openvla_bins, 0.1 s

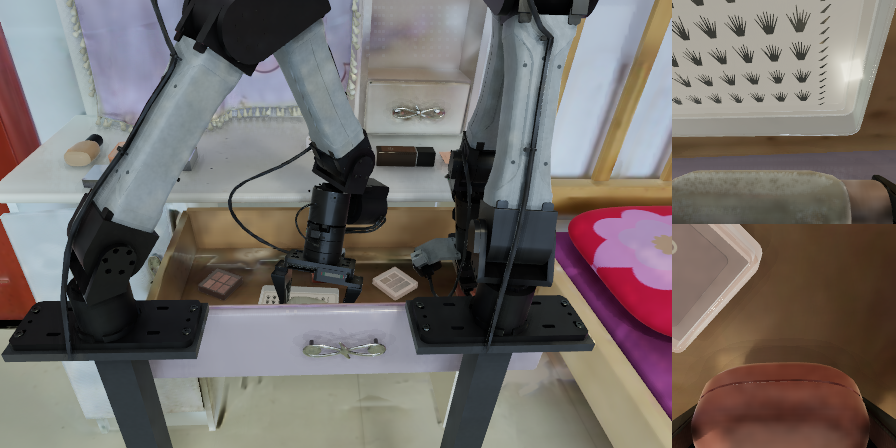R 236 113 811, 15 83 54, 0 -55 84, 69. L -35 137 723, -15 98 16, 99 16 -6, 86. Camera 413, 3 -84 -55

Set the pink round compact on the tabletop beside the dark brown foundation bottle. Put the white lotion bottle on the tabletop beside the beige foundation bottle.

127 126 126 127 128 128 134 123 121 126 127 132 130 195
